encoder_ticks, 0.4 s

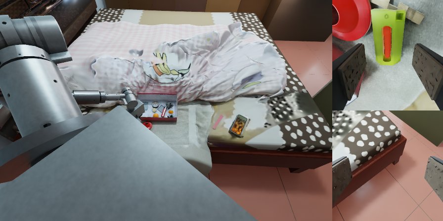R joints 113 -101 -66 -78 10 51 -5, 729 -409 272, 74 -1 -68, -1 -100 0, 78. L joints 96 84 -73 -83 -28 65 68, 337 554 50, -1 1 -100, -100 -2 1, 50. Torso joints 199. Base. Head 42 53. Camera 68 41 914, 45 41 -80, 67 -74 0
3334,897,1294,1155,2159,2632,1987,78,3143,3000,1222,1107,1735,2786,2821,50,199,0,0,2048,2523,2651

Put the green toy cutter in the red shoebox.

3334,897,1294,1155,2159,2632,1987,78,3127,3015,1232,1166,1737,2746,2832,48,199,0,0,2048,2523,2651
